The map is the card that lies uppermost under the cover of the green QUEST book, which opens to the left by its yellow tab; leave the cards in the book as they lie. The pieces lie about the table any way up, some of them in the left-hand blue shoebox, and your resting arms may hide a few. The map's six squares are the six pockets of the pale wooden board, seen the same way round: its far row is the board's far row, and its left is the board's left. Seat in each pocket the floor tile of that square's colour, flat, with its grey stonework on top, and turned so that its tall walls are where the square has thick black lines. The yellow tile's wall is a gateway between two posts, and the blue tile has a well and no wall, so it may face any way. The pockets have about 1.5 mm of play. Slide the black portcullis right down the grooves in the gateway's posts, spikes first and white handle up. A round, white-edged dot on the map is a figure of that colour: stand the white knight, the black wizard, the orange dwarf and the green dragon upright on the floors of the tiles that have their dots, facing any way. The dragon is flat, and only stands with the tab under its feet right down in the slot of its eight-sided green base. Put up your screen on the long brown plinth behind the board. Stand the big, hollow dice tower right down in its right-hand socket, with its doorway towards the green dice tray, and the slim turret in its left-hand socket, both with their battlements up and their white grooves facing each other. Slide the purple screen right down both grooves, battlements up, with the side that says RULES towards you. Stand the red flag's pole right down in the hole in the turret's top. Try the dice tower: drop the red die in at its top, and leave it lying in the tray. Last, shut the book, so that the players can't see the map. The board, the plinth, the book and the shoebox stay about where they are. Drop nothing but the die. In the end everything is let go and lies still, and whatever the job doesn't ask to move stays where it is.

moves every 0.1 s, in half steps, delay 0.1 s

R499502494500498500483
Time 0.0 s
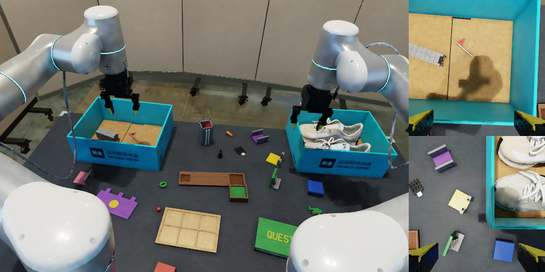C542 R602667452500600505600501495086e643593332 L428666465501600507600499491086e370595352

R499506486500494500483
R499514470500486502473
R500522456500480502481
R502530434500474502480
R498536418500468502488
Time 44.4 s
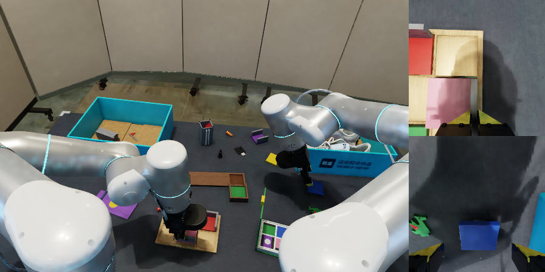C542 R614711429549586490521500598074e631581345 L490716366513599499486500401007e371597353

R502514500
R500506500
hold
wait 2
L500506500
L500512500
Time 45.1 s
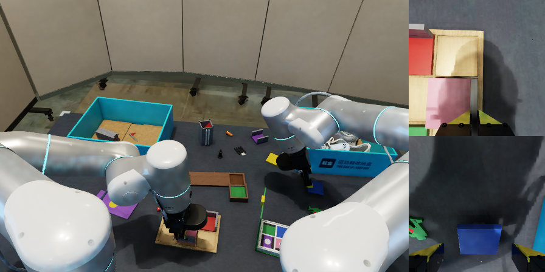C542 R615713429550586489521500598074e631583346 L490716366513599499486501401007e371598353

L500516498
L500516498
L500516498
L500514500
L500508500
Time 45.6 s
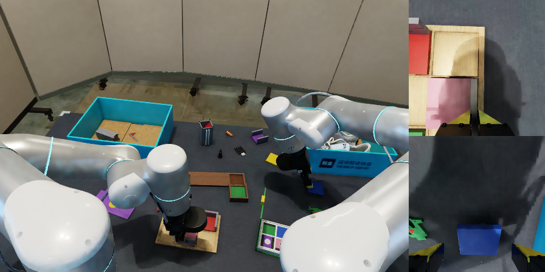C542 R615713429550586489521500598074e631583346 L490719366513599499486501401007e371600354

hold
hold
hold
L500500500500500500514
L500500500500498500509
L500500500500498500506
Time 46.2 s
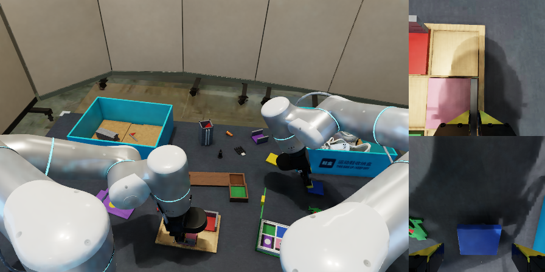C542 R615713429550586489521500598074e631583346 L490720366513599499486501401013e372600355

hold
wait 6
R502506500
R504512500
R508528497
R510540497
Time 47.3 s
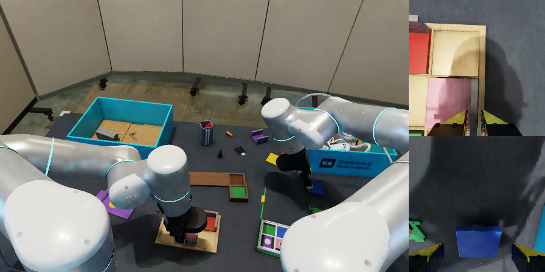C542 R615715429549586489521500598074e631584347 L490720366513599499487501401016e372600355

R512542495
R512538495
R510526497
R508518497
R504508500500502500478
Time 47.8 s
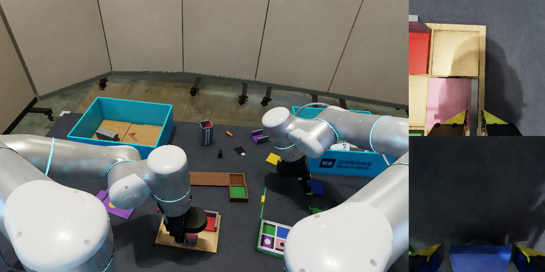C542 R617723428550586489521500598074e632588348 L490720366513599499487501401016e372600355

R502504500500500500478
R500500500500500502487
R500500500500500502493
R500500498500500500493
R500500498500500500493
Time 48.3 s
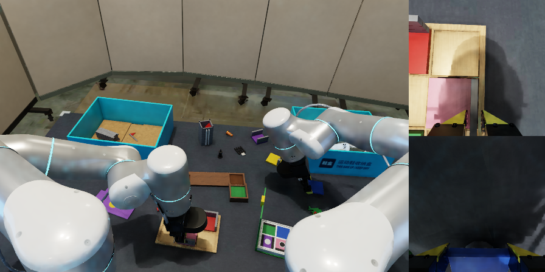C542 R617724428549586489521500598060e632589348 L490720366513599499487501401016e371600354

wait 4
R500492500 L498492500
R500482500 L498482500
R496460500 L498462504500502498500
R494442503500500502490 L499446508502504496500
R480418504499500508490 L500438526509504489516
R472402503497502512490 L504434538514508481516
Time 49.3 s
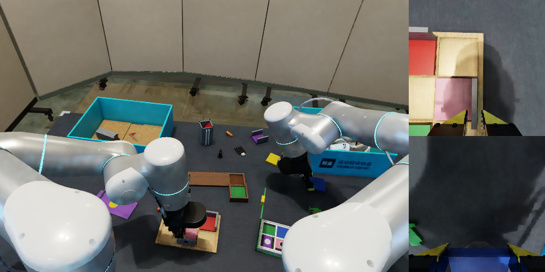C542 R616716427548587488521502598060e633584345 L490712367516599499485502401019e369597348

R462382506498502516490 L505422552519510472526
R458370504498502518490 L504412562525510468518
R456362506498502518490 L505400572529512463509
R456360506498502518490 L505394576530512461500
R459364508498500518490 L503394580533510463500
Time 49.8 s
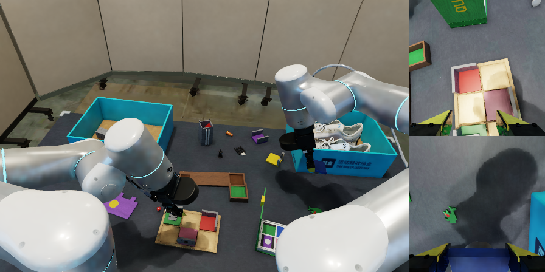C542 R607687426534592482522511597060e633573335 L493690382543589515474528408048e358601324

R463372508498500516490 L503394578533510463500
R463388508498502516490 L505394578535510463500
R461400510500502518490 L501396580535508463500
R456416506498504520490 L503406572531506467500
R452426502494504523490 L502414568527504471500
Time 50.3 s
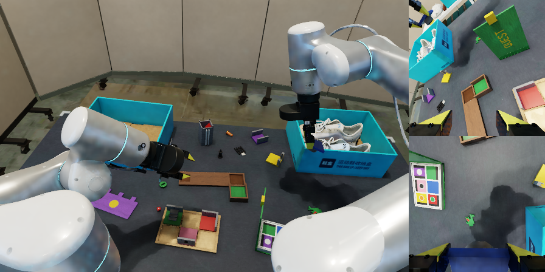C542 R596660425518596477520519596060e632567330 L496664400571562532478563425048e355621306

R442442503493502529490 L501432554524504478500
R432454504493502533490 L500444544520502482500
R424472501489504535490 L499464528513500487500
R415484498488504539490 L500476520507500491500
R399494497486504545490e523582534 L499488510
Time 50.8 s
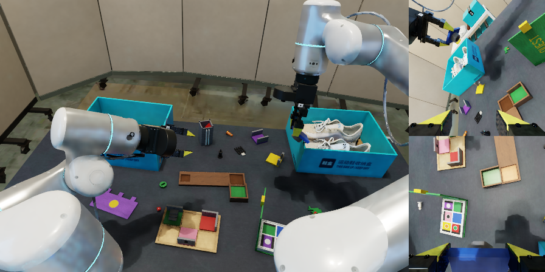C542 R578648424491595469515532594060e634572333 L497650411581543539488578438048e357637304

R389500494483504552490e525600536 L499494506
R379500493483502558490 L498498504
R379502491481504558490
R378504489481504556490
R376506489481504556490
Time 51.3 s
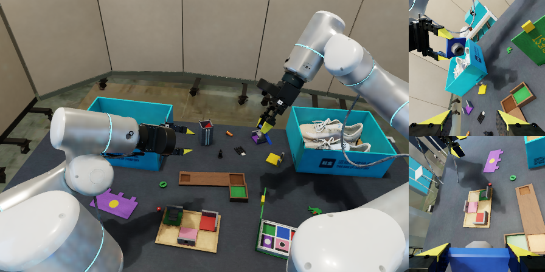C542 R549646422447574458498549587060e639597341 L496649412582542539489578439048e357639304

R374510486481504556490
R376516482481502556490
R388520480483500550490e481640514
R398520481484500546490e475630510
R416514488487502537490
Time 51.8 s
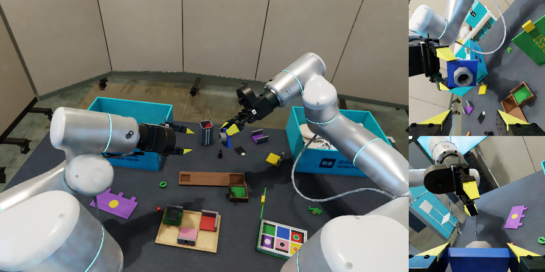C542 R519648420419534453476555580060e638629345 L496649412582542539489578439048e357639305

R435516488488502527490
R457510490494500519490
R473506492497500512490
R488500499499500506490
R496500500
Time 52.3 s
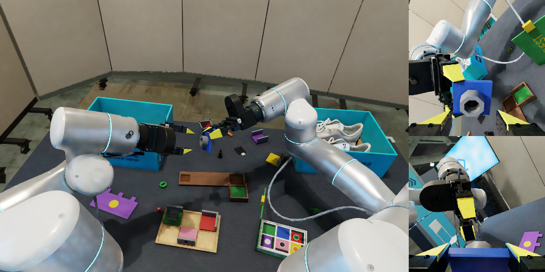C542 R507651418413515452467555577060e633644346 L496649412582542539489578439048e357639305

hold
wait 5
L506502501
L511504505
L523512512
L534520517
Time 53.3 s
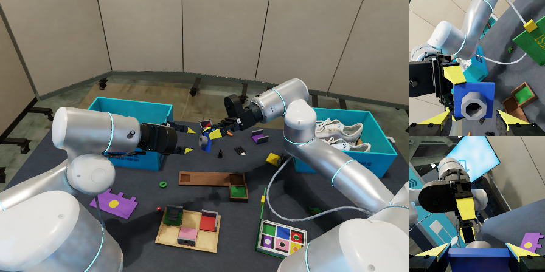C542 R507651418413514452466554577060e633645346 L498649413582542539489579439048e358639307

L538522517
L534520515
L523516510
L517512506
L508508503500502500478
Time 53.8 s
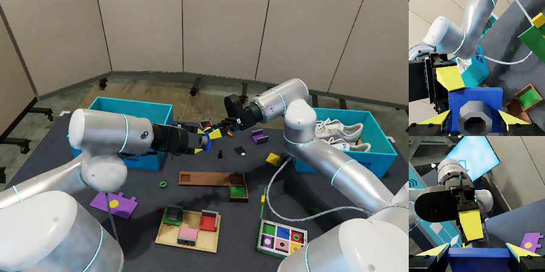C542 R507651418413514452466554577060e633645346 L505652416582542539489579439048e359642317

L504506500500502500478
L500504498500500500488
L500502500500500500492
L500502498500500500492
L498502498500500500492
R500500498500500500514 L500502498
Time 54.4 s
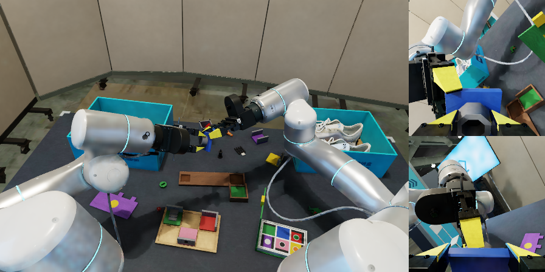C542 R507650419413514452466554577060e633645346 L506653417582542539488579440034e360643318

R500500498500500500510
R506498503500500500506
R515498509
R534498521502502498500
R549500530504502498500
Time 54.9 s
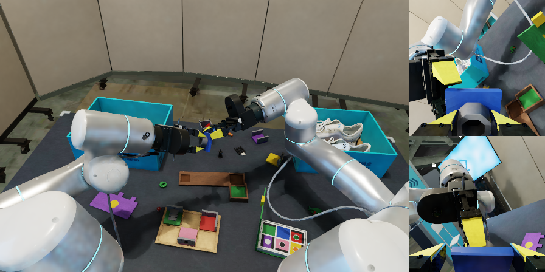C542 R508650418414514451466554577069e633644346 L506653417582542539488579440034e360643318

R556512535515500493483
R556526535525500488483
R562538540535498483473
R572546541542496478481
R587554550548492473480 L498506498496498504490
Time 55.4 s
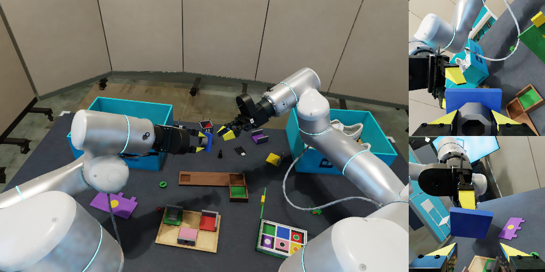C542 R521658425418533454467540586041e635636346 L506653416582542539488579440034e360642318

R593558552552488473488 L498512496495498507490
R595560553552486471494 L497522488491498515490
R597560551551482469500 L496532482486496519490
R597560549549478467500 L496542474483494530490
R593558548547478465500 L493554469477492536490
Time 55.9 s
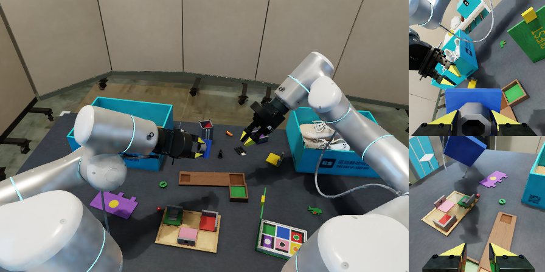C542 R544675437438572467458505591025e639623344 L504660414575555537484570430034e358631321

R591560546545476464500e511472485 L494562462476490544490
R590560542543472464500e510478483 L492572459473486551490
R588560542539468464500 L496574454473488555490
R590562540536468460500 L498574454475488555490
R586562538532470459500 L498576454477486554490
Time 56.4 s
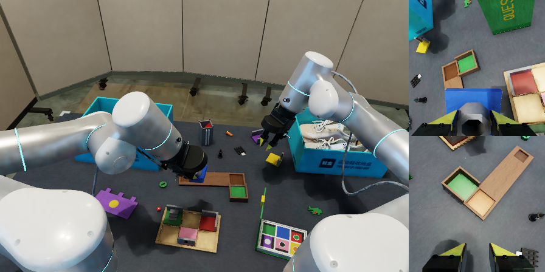C542 R568692450472596490434489575025e641616341 L500680403539588526474538411034e364600339

R581560533527470461500 L498578456477484554490
R569552528521474466500 L500574460479484552490
R558544521515480470500 L503570464483486550490
R540536514510486479500 L503560472486488542490
R525534510507490485500 L506552475489490535490
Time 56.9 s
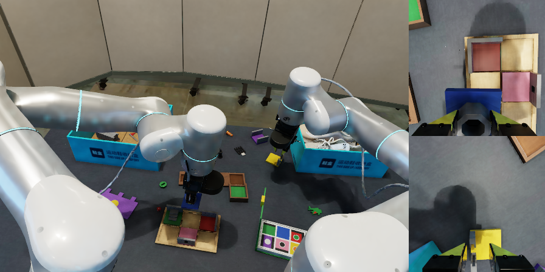C542 R587705459503600509417498555025e642611340 L496699391491599509481508402034e390582369

R514530505503494494500 L505544486492492525490
R506524501 L507540489496496516490
R504514502 L502532498499498508490
R502506502 L500526498
L498514500
